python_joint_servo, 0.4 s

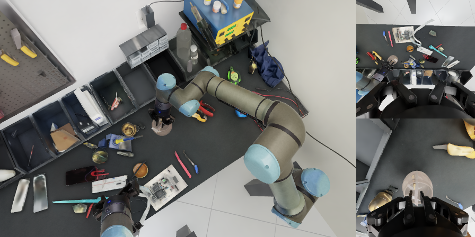R joints 106 -53 80 -111 -71 -111, 588 93 74, -20 28 -94, -81 -59 -1, 26. L joints 72 -126 111 -104 -83 -16, 379 360 432, 48 -2 -87, -1 100 -2, 87. Camera 259 194 1305, 24 -15 -96, -53 -85 0
right.servo_j([1.847, -0.924, 1.399, -1.942, -1.243, -1.934])
right.gripper.move(0.026)
left.servo_j([1.259, -2.198, 1.945, -1.820, -1.444, -0.276])
left.gripper.move(0.087)

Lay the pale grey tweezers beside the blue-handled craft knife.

right.servo_j([1.856, -0.906, 1.417, -1.978, -1.242, -1.926])
right.gripper.move(0.023)
